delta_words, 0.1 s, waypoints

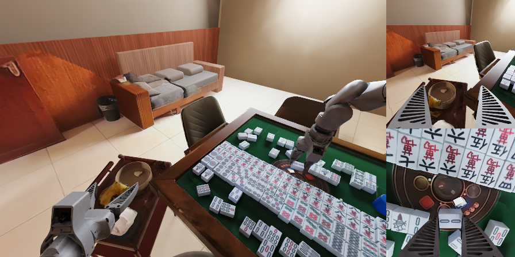R 510 582 509, 9 98 15, -88 0 47, 51. L -244 442 293, -3 37 93, 100 2 2, 118. Base. Camera 583, 0 59 81, 100 0 0

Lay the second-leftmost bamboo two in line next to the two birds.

R left 2 tipaway 0 close 7 L right 0 close 1 B500500500
